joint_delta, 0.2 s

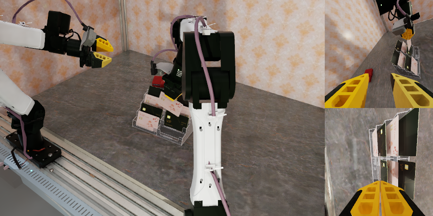R joints 38 119 111 -74 -13 -53, 318 -8 146, -4 26 -96, 100 3 -4, 0. L joints 22 64 37 -4 67 58, 306 242 232, 61 -76 -22, -75 -46 -47, 38. Camera -310 -408 617, 68 47 -57, 58 -82 0

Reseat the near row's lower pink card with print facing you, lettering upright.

R517518495461566475499 L506497511504508490501
